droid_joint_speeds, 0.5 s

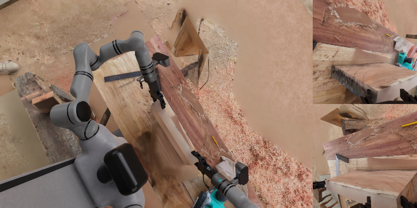R joints 43 73 -98 -68 -73 -101 208, 307 -154 245, -17 63 -76, -15 -78 -61, 64. L joints -29 -78 91 79 75 96 -212, 290 151 227, -10 -72 -69, 23 -69 68, 64. Camera 216 41 1247, 6 11 -99, 87 -49 0

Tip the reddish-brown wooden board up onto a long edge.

[0.07, 0.01, -0.02, 0.12, -0.01, -0.02, -0.04, 0.00, -0.06, 0.01, 0.01, -0.08, 0.00, 0.02, 0.02, 0.00]
